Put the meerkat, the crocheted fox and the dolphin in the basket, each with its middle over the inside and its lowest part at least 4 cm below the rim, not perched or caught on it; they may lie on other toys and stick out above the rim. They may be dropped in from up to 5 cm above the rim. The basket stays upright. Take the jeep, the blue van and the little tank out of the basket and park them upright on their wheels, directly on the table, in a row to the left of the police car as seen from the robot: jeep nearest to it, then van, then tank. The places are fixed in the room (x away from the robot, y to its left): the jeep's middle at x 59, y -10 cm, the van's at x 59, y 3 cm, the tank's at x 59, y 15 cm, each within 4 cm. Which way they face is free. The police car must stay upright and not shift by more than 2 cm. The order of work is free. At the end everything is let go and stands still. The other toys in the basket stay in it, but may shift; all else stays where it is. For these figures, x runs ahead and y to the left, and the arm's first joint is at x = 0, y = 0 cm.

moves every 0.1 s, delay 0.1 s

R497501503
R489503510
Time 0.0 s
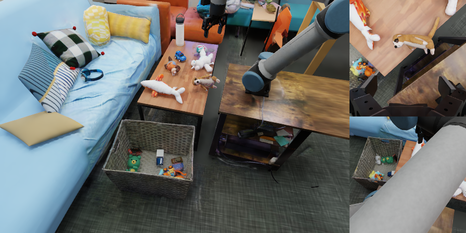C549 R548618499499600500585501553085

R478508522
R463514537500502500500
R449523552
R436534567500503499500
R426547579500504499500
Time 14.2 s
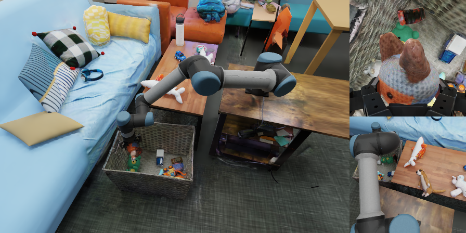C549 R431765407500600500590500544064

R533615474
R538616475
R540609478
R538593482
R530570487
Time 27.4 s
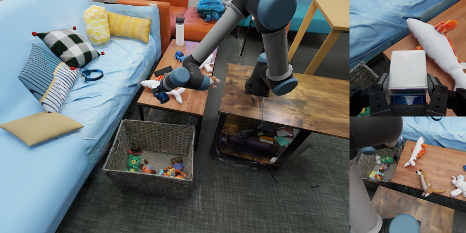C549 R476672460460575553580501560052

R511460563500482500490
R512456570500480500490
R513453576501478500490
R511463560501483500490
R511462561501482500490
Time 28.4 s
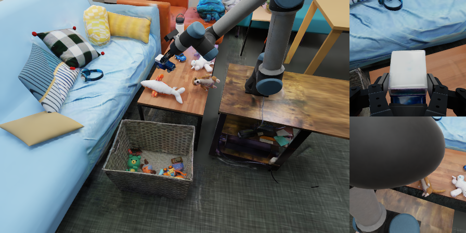C549 R481649496443575535553501585052

R508476538500489501490
R505486524500493500490
R503493514500497500490
R502497507
R501499504
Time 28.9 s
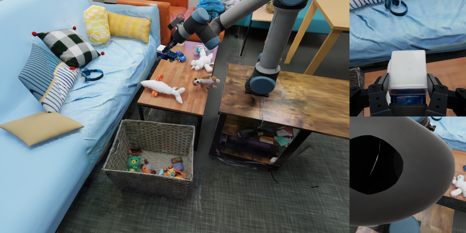C549 R483641507439574528543501590052

R501500502
hold
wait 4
R498507505
R494524519499498500490
R491551540499497499490
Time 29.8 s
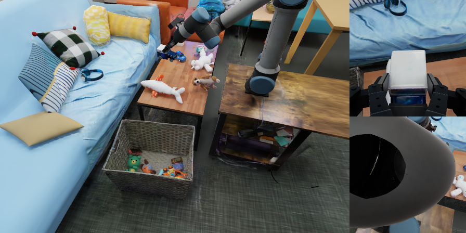C549 R484642508439574528543501590052

R492580561498495499490
R498606579497493499490
R501589566497494500490
R511600571497493501490
R521603569497493502490
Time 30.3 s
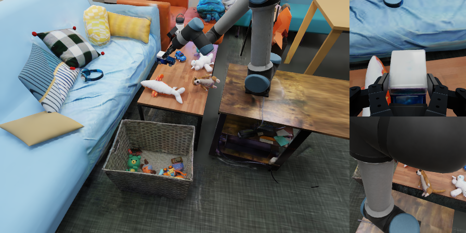C549 R481666527438575523538503593052

R520582553498495502490
R526584551498495502490
R528575543499496503490
R526563534499496502490
R520545523500497502490
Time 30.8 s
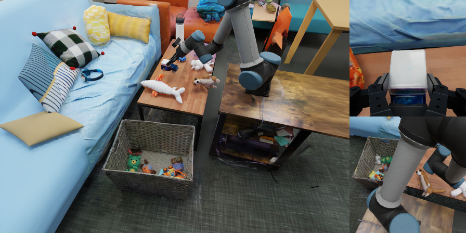C549 R488691544435574518533506594052

R513528513
R508516506
R504509502
R502505500
R501504499
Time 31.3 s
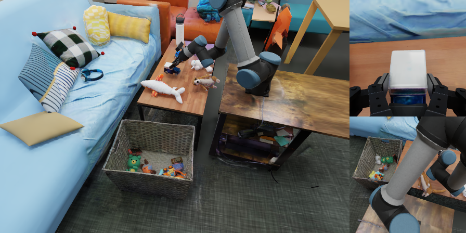C549 R491697547434573517531506595052

R501503499
R501502499
hold
hold
hold
